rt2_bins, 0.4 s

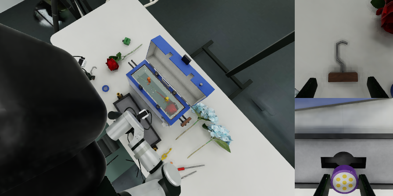R 156 -52 74, 14 0 -99, -1 -100 0, 45. L 73 382 53, 39 27 -88, 57 -82 0, 82. Camera 202 -124 894, 12 18 -98, 82 -58 0

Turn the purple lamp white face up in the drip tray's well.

0 136 129 120 128 128 128 153 128 128 128 128 128 128 15
